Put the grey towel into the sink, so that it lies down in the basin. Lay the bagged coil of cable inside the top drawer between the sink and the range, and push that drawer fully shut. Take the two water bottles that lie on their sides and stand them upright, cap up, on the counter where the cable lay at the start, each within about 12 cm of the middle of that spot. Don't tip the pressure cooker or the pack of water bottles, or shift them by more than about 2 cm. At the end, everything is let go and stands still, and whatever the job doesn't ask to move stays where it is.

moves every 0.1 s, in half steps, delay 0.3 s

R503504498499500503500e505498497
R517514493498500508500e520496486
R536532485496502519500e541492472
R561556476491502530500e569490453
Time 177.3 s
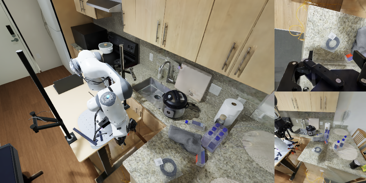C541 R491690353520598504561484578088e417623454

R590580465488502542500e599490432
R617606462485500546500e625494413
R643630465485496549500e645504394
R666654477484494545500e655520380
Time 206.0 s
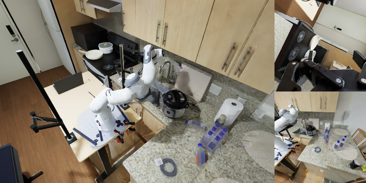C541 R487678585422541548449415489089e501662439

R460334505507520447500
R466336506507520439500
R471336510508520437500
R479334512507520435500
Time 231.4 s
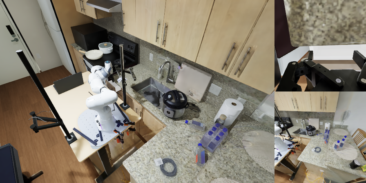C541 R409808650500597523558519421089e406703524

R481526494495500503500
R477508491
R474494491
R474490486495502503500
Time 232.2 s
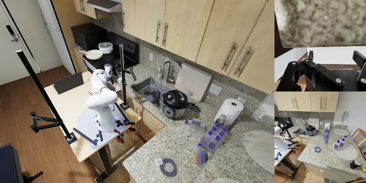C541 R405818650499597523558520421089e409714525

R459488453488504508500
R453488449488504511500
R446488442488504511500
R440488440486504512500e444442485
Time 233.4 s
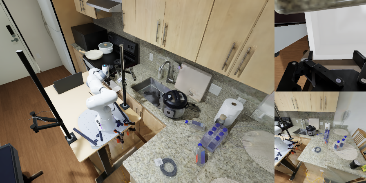C541 R393819642493598518556519419089e401708523

R516382492490506507500
R512352489490510510500
R507336486488512511500
R501376477490512510500
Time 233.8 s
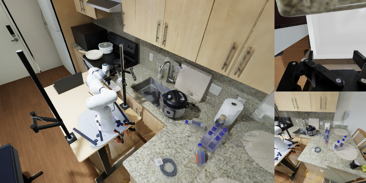C541 R394816642492598517555519419089e400706522

R497424468490510507500
R494470463491506504500
R495496460491506501500
R495502465491504501500
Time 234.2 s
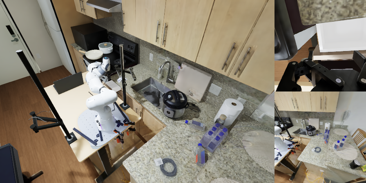C541 R396794646490598517552519417089e401695522

R496496469494504502500e489472491
R498490475494504502500
R503490479495504503500
R504492485
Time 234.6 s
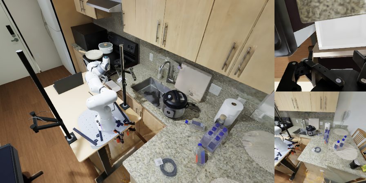C541 R396793645490598515552518416089e401693522

R505498489
R504504495
R499506498
R499506503
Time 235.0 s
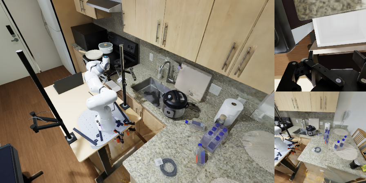C541 R396791642489598513550517415089e399689521

R499504506
R503502508
R503500508
R504500509
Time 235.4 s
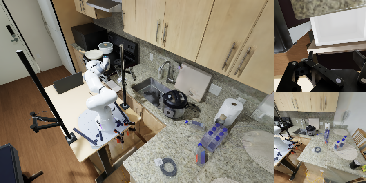C541 R395792641488599512549516415089e399688521

R501500509
R501500509
R498500508
R497500507
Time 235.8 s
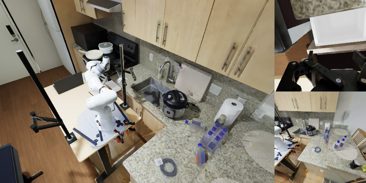C541 R396792640489599512549516415089e399688521

R497500507
R499502506
R499504503
R501504502
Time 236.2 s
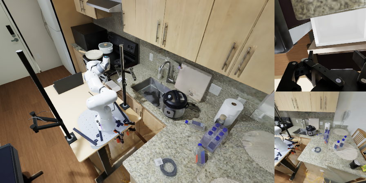C541 R396792641488599512549517415089e400688521

R503506501
R503506501
R507500503e498502501
R521482505501500494500e499496498
R540456509503500491500e497484495
R564420512503502486500e496468491
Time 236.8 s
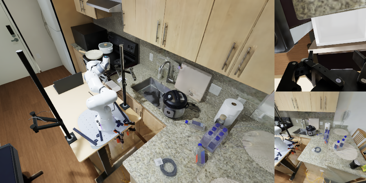C541 R396792641488598513549517415089e400689521

R588382508502502482500e493452486
R604342500500504478500e490432478
R620304488500508478500e490414471
R635272474500512478500e489400462
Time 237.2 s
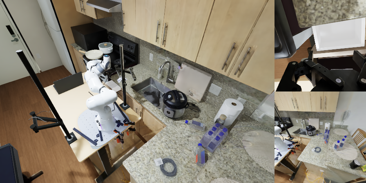C541 R402787644493599515550517415089e400687521

R596328464498512487500e486416466
R604314446498514489500e486410459
R619294426498520489500e485402450
R648252404499526488500e487392439
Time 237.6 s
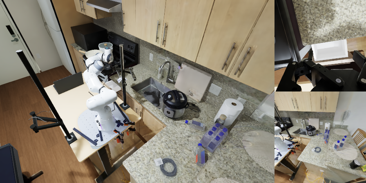C541 R418764648505598518550513414089e401681519

R607306412499520496500e487408446
R610292391502524503500e492400435
R621284365505528507500e494396427
R592340382502524506500e492420438
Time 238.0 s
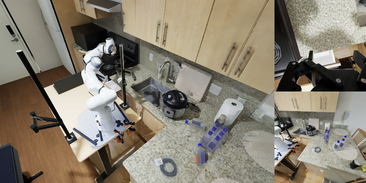C541 R440729643518596519543510410089e401669515

R599322358503526512500e498410429
R608314328505530518500e505406419
R581362356504524517500e500426432
R587354329507526522500e506418421
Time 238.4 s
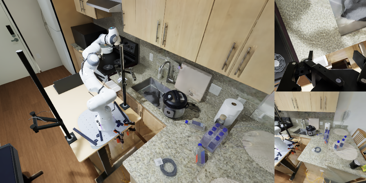C541 R459698630523595520533512406089e402657508

R592360304507530529500e514416413
R605356271511534534500e520414404
R572402321510524532500e516432421
R566420317511522538500e523432417
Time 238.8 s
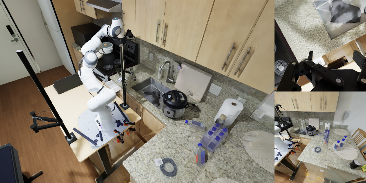C541 R475671611524595521519516403089e404647500

R560442311511524541500e526438417
R562448293511526541500e525444415
R558456291513524544500e528446413
R549474305514520546500e532450415
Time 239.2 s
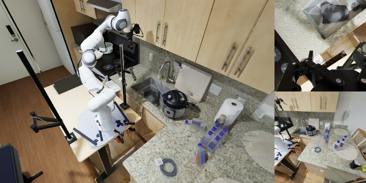C541 R490650583518596523503523403089e407638489

R535494331513516544500e530458424
R525510362511514541500e527466436
R511518396509510535500e519476450
R499524431506506527500e510484464
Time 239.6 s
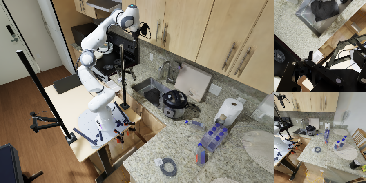C541 R501639554508596527486528405089e411631480

R489526459504502519500e501492477
R484528477500500514500
R483528485499500513500
R483528485499500513500
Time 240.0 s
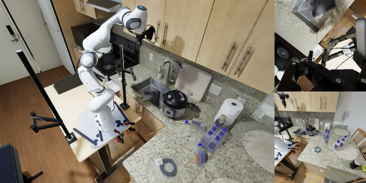C541 R506637539498595532477530408089e415627473

R484528484499500513500
R487528485501500512500
R491524487500502510500
R493516490502500506500
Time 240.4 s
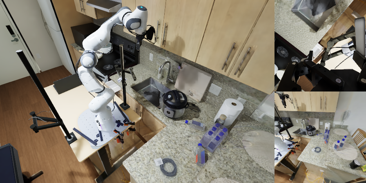C541 R505638539497595531477530407089e415627472

R497508495
hold
hold
R498496504
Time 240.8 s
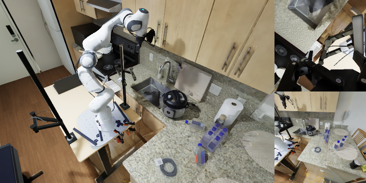C541 R504641537493595531475528407089e415627472

R499496503
R499496503
R501496502
R501496502
hold
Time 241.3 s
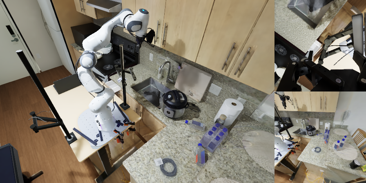C541 R504641537492595531475528407089e414627471

hold
hold
hold
R509500496498504501500e506500501
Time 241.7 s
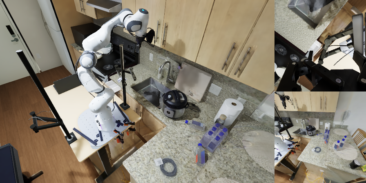C541 R503641537493595531476529407089e414627471

R525504480498510501500e512496497
R553510457494520502500e522492490
R584518428492532503500e535488481
R619532397486546505500e552482470
R646546369485556506500e568478458
R665560344481566508500e583476448
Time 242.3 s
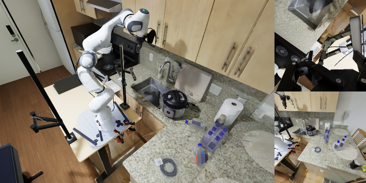C541 R505641535493595532474529408089e414627472

R677576319480572509500e595478440
R682594299476578511500e606482435
R632576357482556510500e582488449
R630588346478558507500e587492446
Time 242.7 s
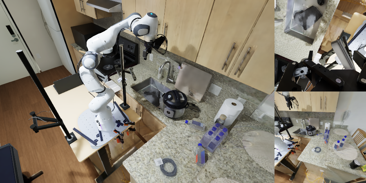C541 R526646512501597524448521417089e422625467

R635604321470564506500e592498443
R647630274460576505500e602504433
R610608335472556505500e583506448
R610628324469556504500e595512440
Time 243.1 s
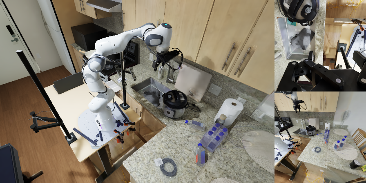C541 R547658484502599514423510437089e435623459

R609646308463558503500e600520437
R608672272452562501500e610528430
R582638340465544502500e588526445
R577654339462542501500e595534440
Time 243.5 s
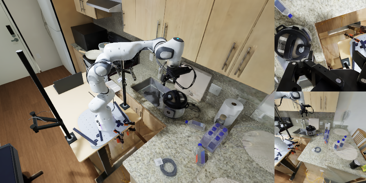C541 R563675452500600497407499463089e446623450

R571664331457540498500e596542439
R567686307449540496500e600554434
R551648366463528496500e579544449
R546662372464524498500e582552447
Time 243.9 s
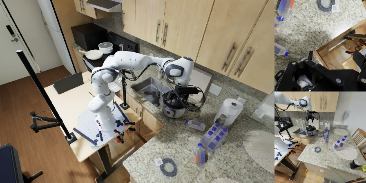C541 R574696420494597478401492489089e459627441

R541666375462520494500e582560447
R535684367457516493500e583568444
R528704374458510492500e584578443
R522710393464506493500e582584442
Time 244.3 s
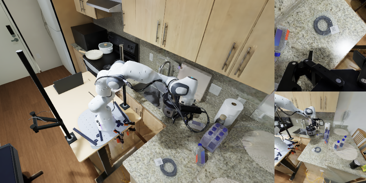C541 R578717395489592463401490506089e469632433

R517702416468500493500e576584448
R514686439473496492500e566580455
R513666459479492490500e556574465
R513646479484490491500e546564471
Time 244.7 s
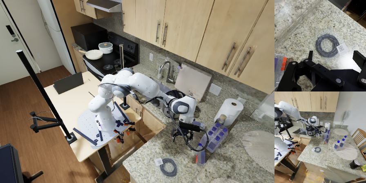C541 R577746369485581444402494518089e480643424

R511622495487490492500e537554480
R513596505492490491500e529544485
R518570516494490492500e522530493
R521546524497492492500e514520500
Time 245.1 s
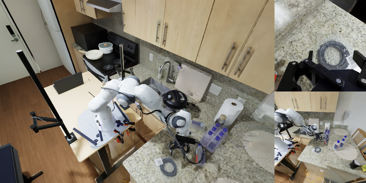C541 R575769358485575436402496518089e487652417

R525528529497492492500
R526520531497492492500
R526518531497492492500
R524518532498492494500
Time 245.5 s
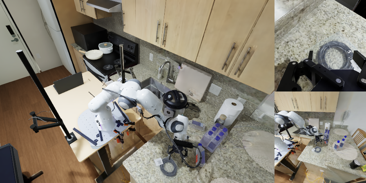C541 R573777355486574434402496517089e490656415

R524520532498492494500
R519518531499494496500
R512516525
R507510514
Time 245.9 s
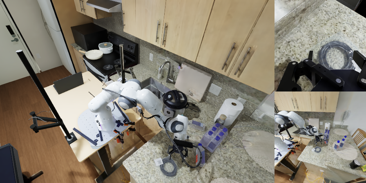C541 R574777355487573433401498516089e490657415

R502504503
hold
R499498496
R499496496
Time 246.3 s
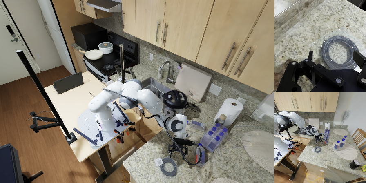C541 R577780360491573433401500513089e491657416

R499496496
R499496496
R499498496
R501498497
R502498499
R503498501
R503496501
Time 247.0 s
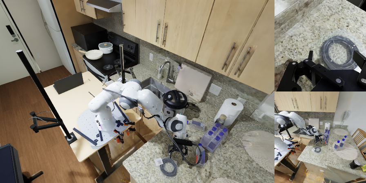C541 R576780359490573433401500514089e491657416

R503496501
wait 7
R502526492498500501487
R506552484498500501487
R508576476498500501479
R513596469498500501488
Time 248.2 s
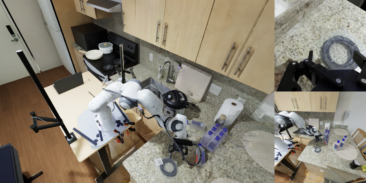C541 R577780359491574433401500514087e491658416

R515594468499500498487
R515586468
R514570471
R514558474
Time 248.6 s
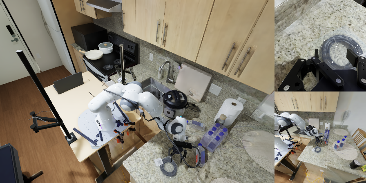C541 R576787357490574433401498513065e493662414

R511548478497502495500
R511542480497502495500
R510538486
R509534489
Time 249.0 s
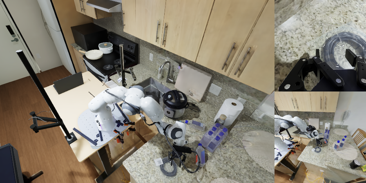C541 R576795354490574433401498513062e496668412

R507528493
R508522494
R508518494497502495460
R508516494497502495460
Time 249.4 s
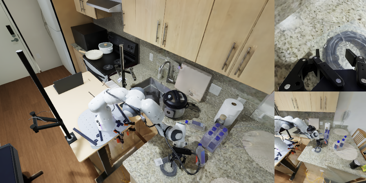C541 R577799353490574433401498513062e497671411

R507516495496502498460
R505516494496502498460
R504516495496502498460
R503510498496500498470
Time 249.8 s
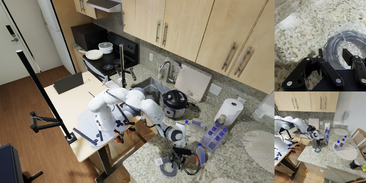C541 R577799352490574434401498513050e497672411

R504508499499500498474
R504508499499500498474
R504508499499500498474
R504508499
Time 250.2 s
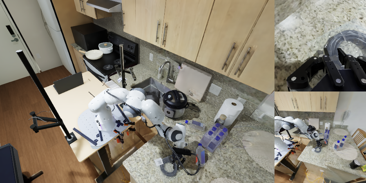C541 R577800352490573433401499514026e497673411

R504508499
R504508499
R504508499
R504496499
R504484499
R504442499
R503398501
R498358501
R490328507
R475362512505500507490
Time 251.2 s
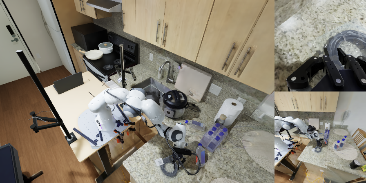C541 R578800352491573432401500514026e498673411

R460406515506500508490
R454452517505500511490
R452480518506502513490
R456490518506502513490
